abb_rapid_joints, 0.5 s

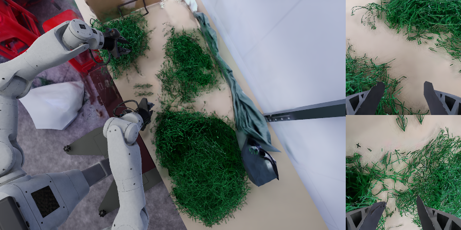R joints 2 -83 -4 -78 -11 27 64, 528 129 195, 48 20 -86, 57 68 47, 36. L joints 26 -22 -29 -68 -65 52 -19, 584 459 185, 61 -11 -79, -16 -99 0, 44. Camera 565 -10 1029, 4 7 -100, 86 -51 0
T_ROB_R: MoveAbsJ [1.9,-83.3,-4.0,-78.0,-10.5,26.7,64.4], vmax, fine, tool0;
T_ROB_R: g_MoveTo 35.9;
T_ROB_L: MoveAbsJ [25.9,-22.4,-29.1,-68.4,-65.4,51.5,-18.6], vmax, fine, tool0;
T_ROB_L: g_MoveTo 43.7;

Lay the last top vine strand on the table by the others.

T_ROB_R: MoveAbsJ [5.1,-77.0,-3.4,-76.9,-8.8,23.4,68.9], vmax, fine, tool0;
T_ROB_R: g_MoveTo 37.3;
T_ROB_L: g_MoveTo 44.4;
